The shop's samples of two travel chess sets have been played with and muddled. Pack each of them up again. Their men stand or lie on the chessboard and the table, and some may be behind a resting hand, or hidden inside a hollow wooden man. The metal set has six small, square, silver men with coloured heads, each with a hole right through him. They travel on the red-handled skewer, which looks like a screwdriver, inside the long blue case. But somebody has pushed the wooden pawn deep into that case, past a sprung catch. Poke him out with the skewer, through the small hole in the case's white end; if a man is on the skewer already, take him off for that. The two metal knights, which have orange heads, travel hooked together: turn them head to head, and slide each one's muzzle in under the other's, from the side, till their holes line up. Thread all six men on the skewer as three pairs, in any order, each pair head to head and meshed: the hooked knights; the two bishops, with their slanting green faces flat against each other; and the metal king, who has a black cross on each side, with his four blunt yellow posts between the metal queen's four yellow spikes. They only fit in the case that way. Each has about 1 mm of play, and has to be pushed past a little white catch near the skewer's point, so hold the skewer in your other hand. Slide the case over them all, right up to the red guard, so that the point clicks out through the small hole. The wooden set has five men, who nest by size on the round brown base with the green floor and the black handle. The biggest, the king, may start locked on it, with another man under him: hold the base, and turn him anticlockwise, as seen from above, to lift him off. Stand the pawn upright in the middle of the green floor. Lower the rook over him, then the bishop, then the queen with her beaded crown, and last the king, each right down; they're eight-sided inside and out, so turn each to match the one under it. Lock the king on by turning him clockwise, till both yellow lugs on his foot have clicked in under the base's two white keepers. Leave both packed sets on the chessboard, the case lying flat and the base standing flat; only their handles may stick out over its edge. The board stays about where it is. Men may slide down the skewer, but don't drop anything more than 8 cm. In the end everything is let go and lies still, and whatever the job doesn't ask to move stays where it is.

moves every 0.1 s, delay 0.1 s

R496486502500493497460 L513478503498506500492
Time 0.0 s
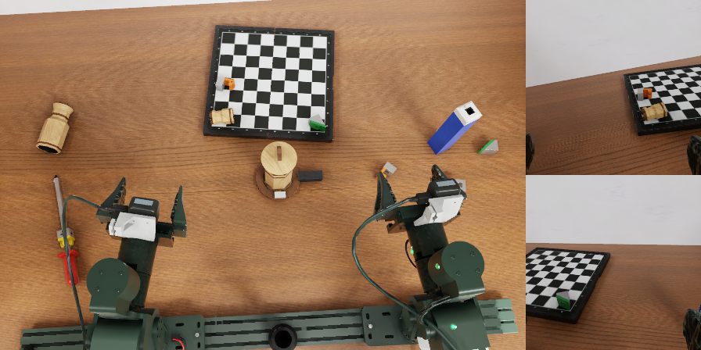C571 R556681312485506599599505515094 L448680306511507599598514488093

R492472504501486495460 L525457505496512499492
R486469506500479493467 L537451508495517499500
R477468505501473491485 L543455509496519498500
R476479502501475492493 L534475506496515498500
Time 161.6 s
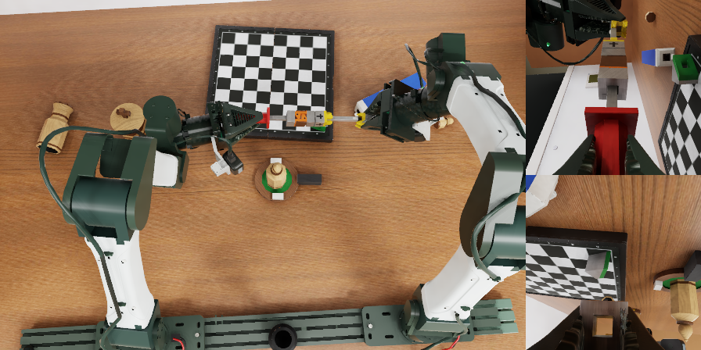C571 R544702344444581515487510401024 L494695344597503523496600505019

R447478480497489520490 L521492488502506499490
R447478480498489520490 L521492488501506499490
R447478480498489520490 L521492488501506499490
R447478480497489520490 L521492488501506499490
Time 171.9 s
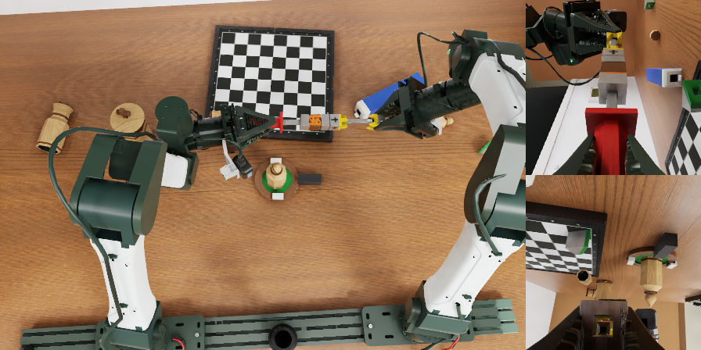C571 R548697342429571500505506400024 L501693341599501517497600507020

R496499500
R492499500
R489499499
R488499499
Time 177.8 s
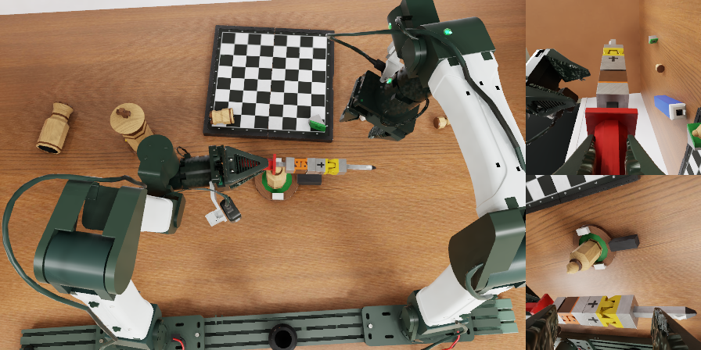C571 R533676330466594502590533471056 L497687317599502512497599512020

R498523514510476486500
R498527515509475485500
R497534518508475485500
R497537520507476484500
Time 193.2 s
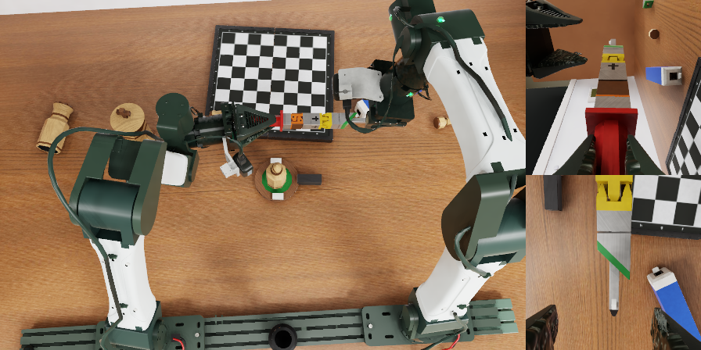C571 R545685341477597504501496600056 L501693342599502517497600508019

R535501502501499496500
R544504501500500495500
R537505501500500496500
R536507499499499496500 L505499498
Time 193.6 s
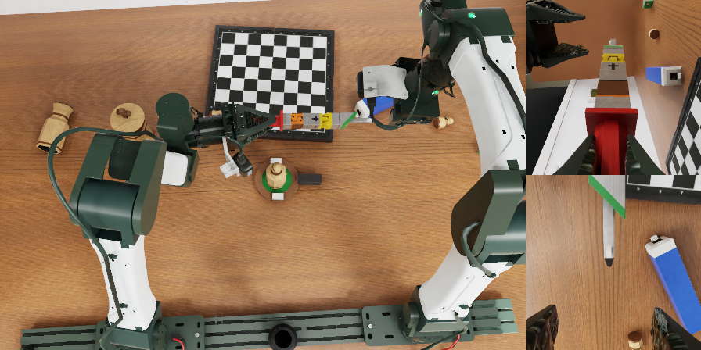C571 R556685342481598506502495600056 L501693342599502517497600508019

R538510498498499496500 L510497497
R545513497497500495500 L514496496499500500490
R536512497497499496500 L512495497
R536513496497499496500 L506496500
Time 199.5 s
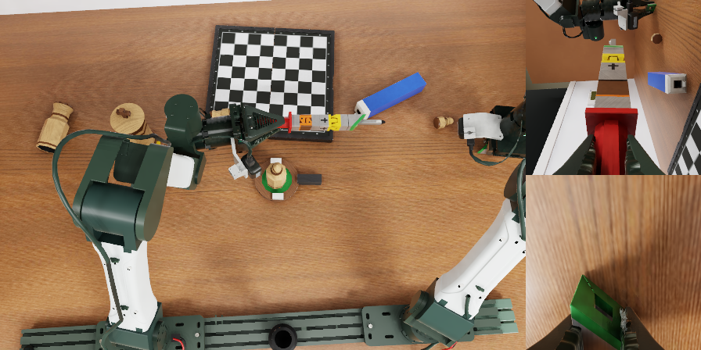C571 R617726340499600499510501600024 L505692341599502517497600507020

R500499500500500500477
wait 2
R504484507504500498490
R507468513507500496490
R503454513508500496490
R499441512508499496490
R484447509507498498490
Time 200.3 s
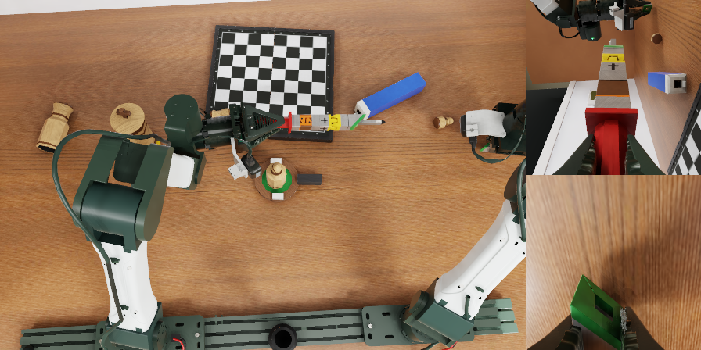C571 R617720340500600500510500600024 L505692341599502517497600507020

R471461508506497500490
R458474504504497502490
R464484501502498503490
R463484500502499504490
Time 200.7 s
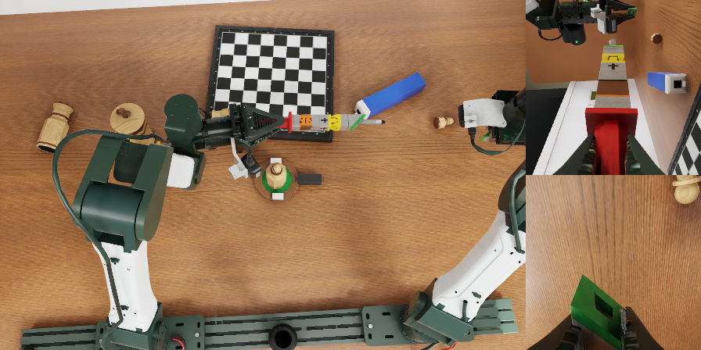C571 R609712341501600502505498600024 L505692341599502517497600507020

R460481503504499504490
R454477504505498504490
R451474506505498505490
R451475505505499505490
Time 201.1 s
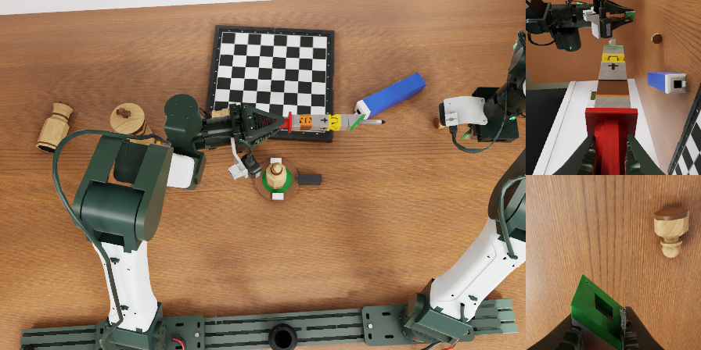C571 R598708342499600504501496600024 L505692341599502517497600507020

R452477505504499506490
R451477504504499506490
R451476504504499506490
R452474505505499506490
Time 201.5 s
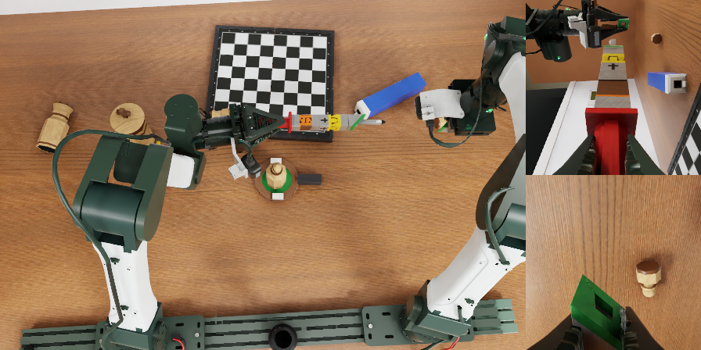C571 R585704343496600505497495600024 L505692341599502517497600507020

R453474504505499506490
R457475505506500505490
R461476505506500505490
R468478504505501504490
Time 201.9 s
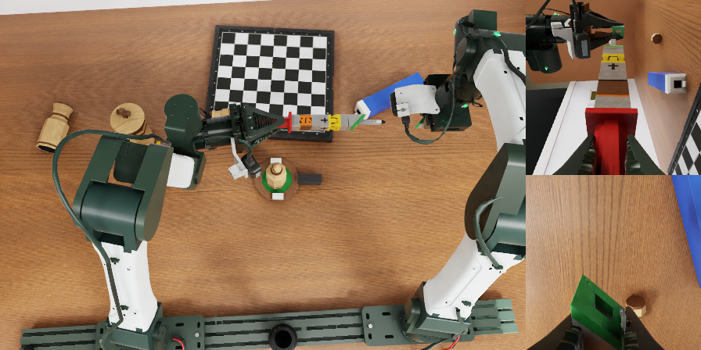C571 R572700344493600506494494600024 L505692341599502517497600507020

R474483500503502504490
R478486499503502504490
R480488499503502503490
R481489497502501503490
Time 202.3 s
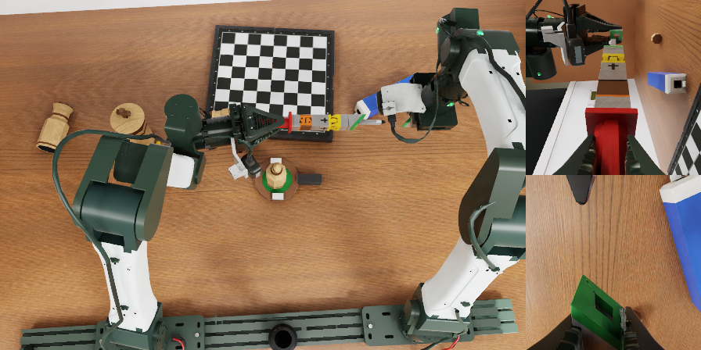C571 R567699344492600506495494600024 L505692341599502517497600507020

R482492496501501503490
R484493495501501503490
R484495493500501503490
R484495493500501503490
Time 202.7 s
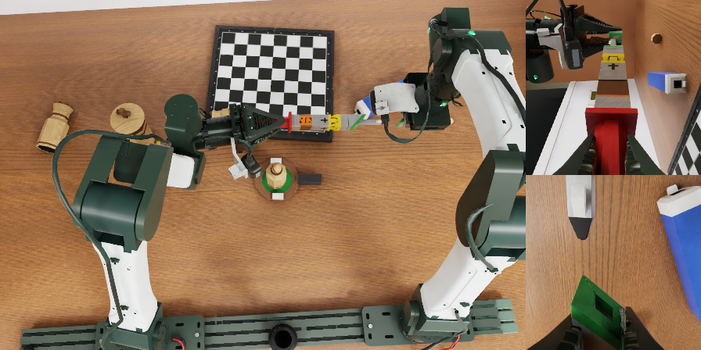C571 R565700343492600505495495600024 L505692341599502517497600507020

R486493495501501503490
R489492496501501503490
R490492496502501503490
R490492497502500503490
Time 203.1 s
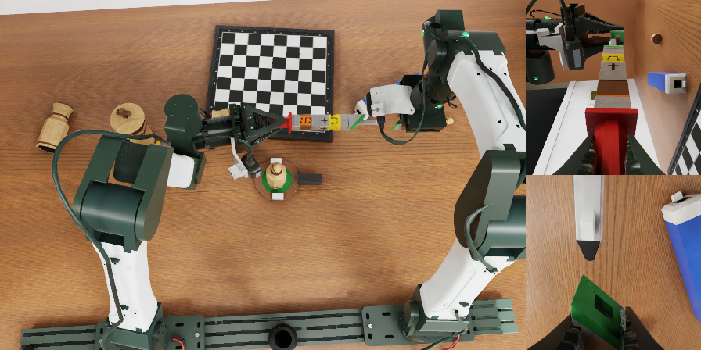C571 R563700342492600504496496600024 L505692341599502517497600507020

R491491497502500503490
R491491497502500503490
R492492498502500503490
R494496498
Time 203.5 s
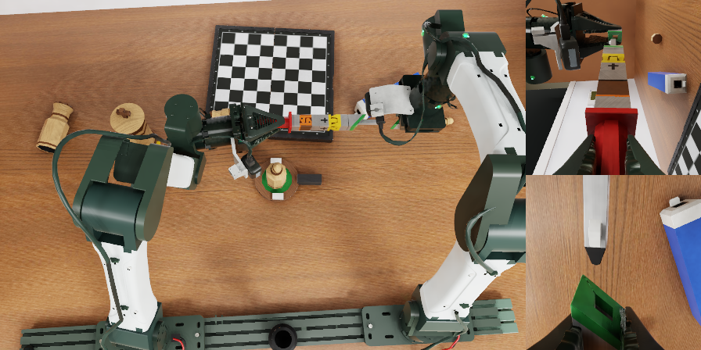C571 R562698342491599506496494600024 L505692341599502517497600507020

R497499499
hold
hold
hold
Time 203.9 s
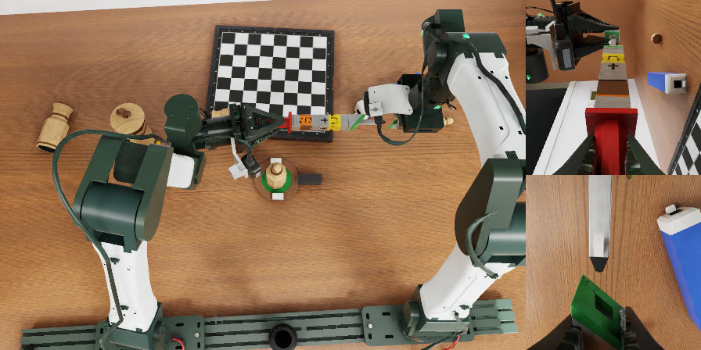C571 R561698342489599506496493600024 L505692341599502517497600507020

hold
R498501499
R495501499
R493502498
R492501498
R495501498
R498499500
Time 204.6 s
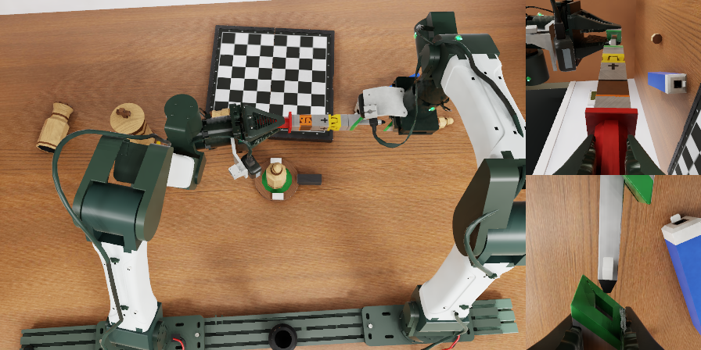C571 R558699340489599504495495600024 L505692341599502517497600507020

R501498501
R501498502
R501498502
R501498502
R501498501
R501499501
hold
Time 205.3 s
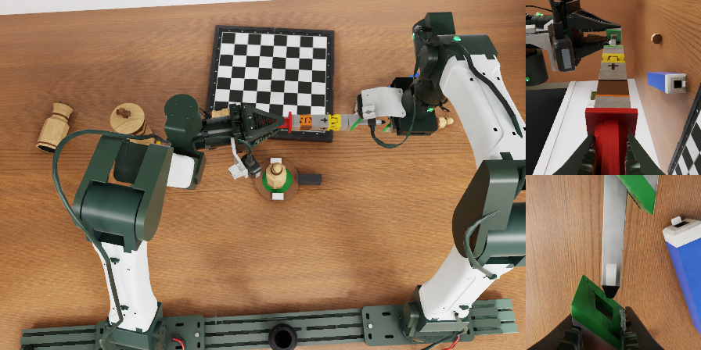C571 R558698340489599505496495600024 L505692341599502517497600507020

hold
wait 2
R499501501
R496500502
R497500502
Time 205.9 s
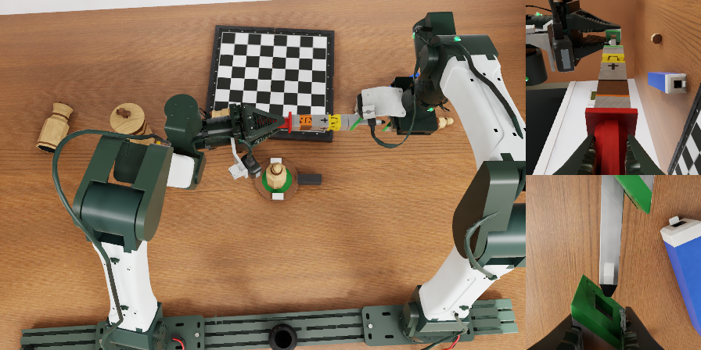C571 R558698341489599505496494600024 L505692341599502517497600507020

R497500502
R499500502
R499500502
R496500502
R493500502
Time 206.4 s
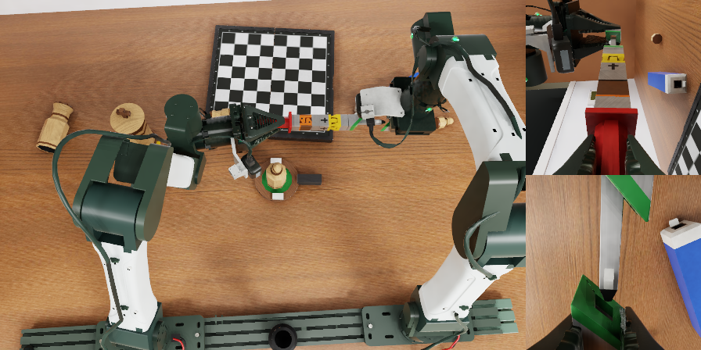C571 R557698341489599505496494600024 L505692341599502517497600507020

R491500502
R492500502
R491499502
R490499502
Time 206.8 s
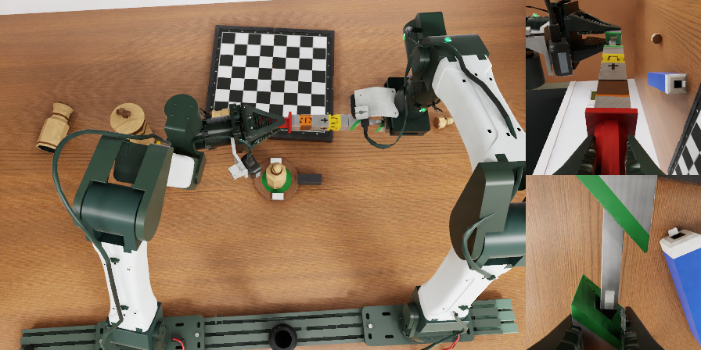C571 R555698340489599505496494600024 L505692340599502516497600507020

R486499502500499500490
R482498502
R480498503
R478498502500498504490
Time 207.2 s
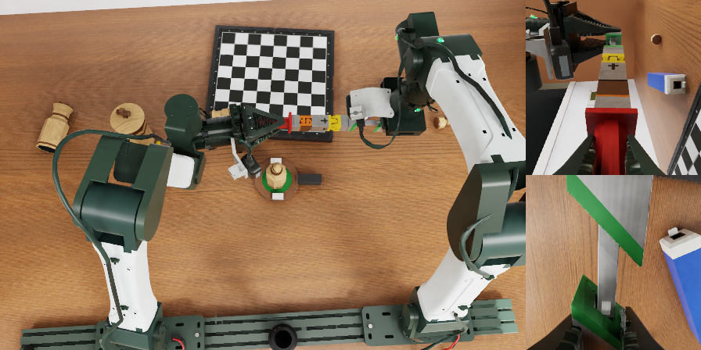C571 R553698341493600506496494600024 L505692340599502516496600506019

R477499502499498505490
R481499502499499504490
R483499502499500504490
R482499503499500504490
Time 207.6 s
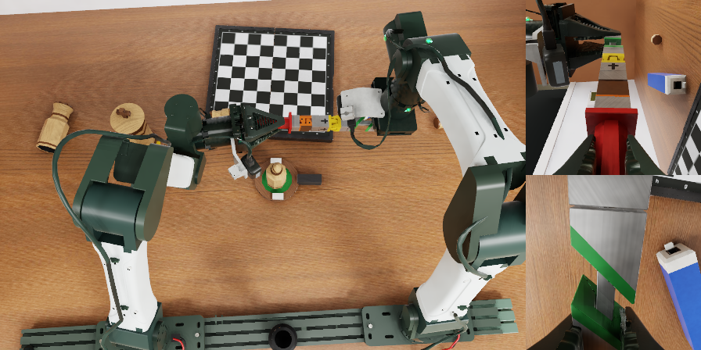C571 R549698340492599506495494600024 L505692340599502516497600507019

R484499503499500503490
R486500503499499503490
R489500504500499503490
R490500504500499503490
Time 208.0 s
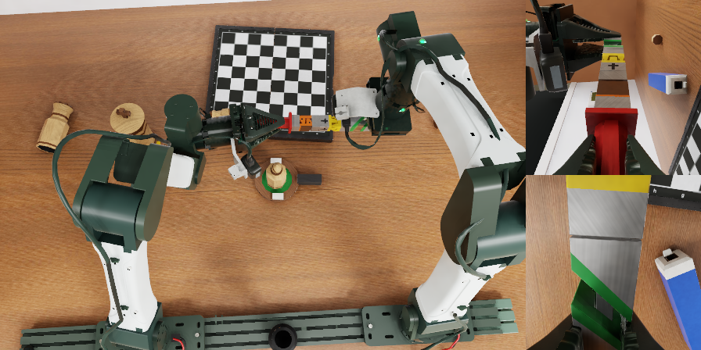C571 R547697340492599506496494600024 L505692340599502516497600507019

R491500503499499503490
R491500503499499503490
R491500503499499503490
R493500502499499503490
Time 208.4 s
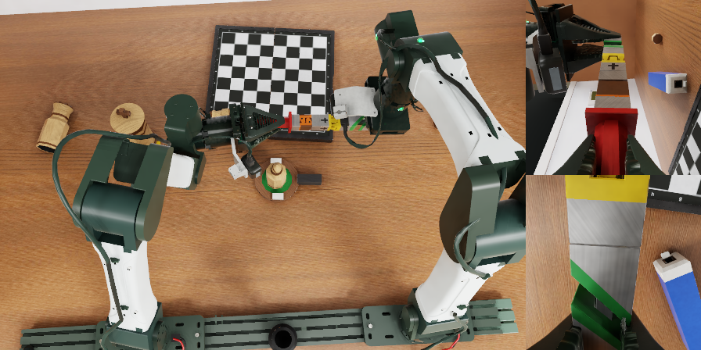C571 R546697341491599506495494600024 L505692341599502517497600507020

R498500501
hold
hold
hold
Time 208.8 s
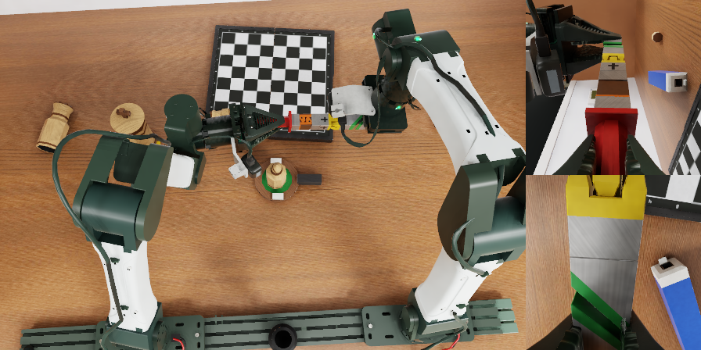C571 R545697341490599506495494600024 L505692341598502517497600507020

R499500500500500501540
R499500500500500501540
R501501500500500500531
R505502500
R507502500500501497500
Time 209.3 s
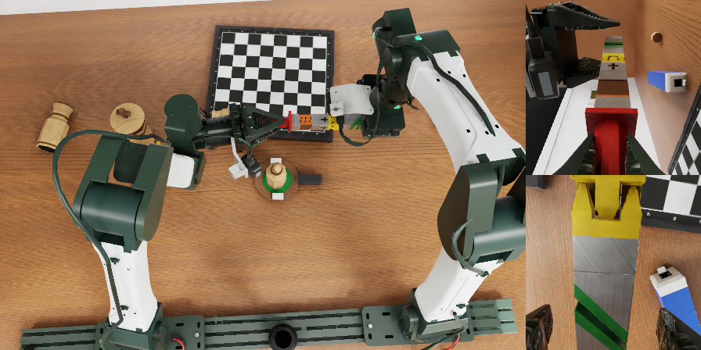C571 R543697341486599505495494600063 L505692341598502517496600507020

R507502500500501496500
R506502500500501497500
R507490500503501497500
R507479499504501498500
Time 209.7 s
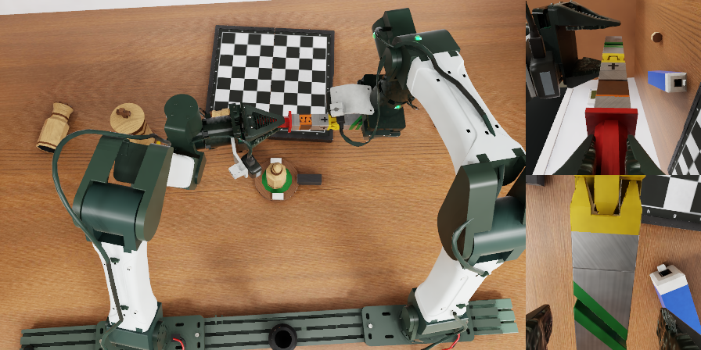C571 R544697341487599505495494600063 L505692341598502517496600507019

R507464498504500499500
R506450499506500500500
R505453502507500501500
R508471507505508501500 L491508494500501502490
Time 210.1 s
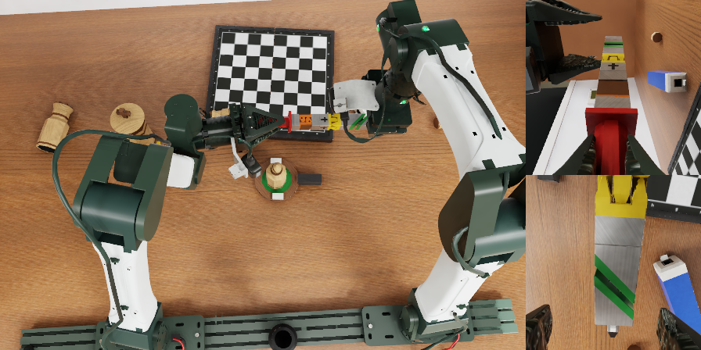C571 R545687340488599505495494600063 L505692341598502517496600507019

R510489510501516501500 L482515488499502503490
R511497510501523501500 L484513488501502503490
R510500511502527502500 L487506491502501502490
R510506511501529502500 L492500494504501501490
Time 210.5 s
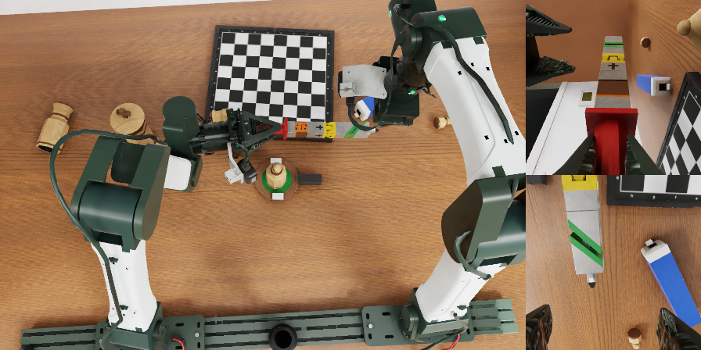C571 R547684343489599510512491599063 L503697339599506516494600503019

R511511510499530502500 L493498494503501500490
R511514508498530502500 L493498495
R511517507498530501500 L493498495
R512517506498531501500 L495497496
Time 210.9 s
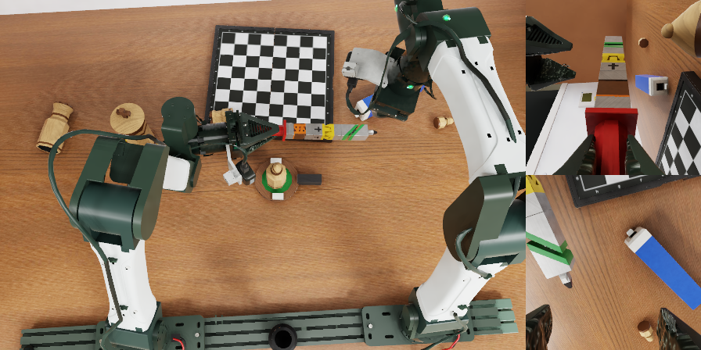C571 R549685348490598516539489592063 L502697338599506515493600504020

R512517506498531502500 L497497497
R513516506498531502500 L499498498
R513517506498531502500
R513516506498531502500
